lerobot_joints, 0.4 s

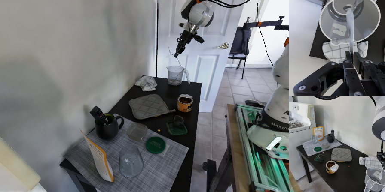R joints -47 18 0 -109 34 132 -91, 499 -431 219, 40 16 -90, -36 93 1, 7. Camera 309 569 530, 34 -76 -55, -92 -39 -3
{"j1.pos": -47.3, "j2.pos": 18.4, "j3.pos": -0.3, "j4.pos": -108.9, "j5.pos": 33.9, "j6.pos": 131.8, "j7.pos": -91.0, "grip.pos": 9}

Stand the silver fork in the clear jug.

{"j1.pos": -47.5, "j2.pos": 24.3, "j3.pos": 0.9, "j4.pos": -110.0, "j5.pos": 37.7, "j6.pos": 138.3, "j7.pos": -96.5, "grip.pos": 0}
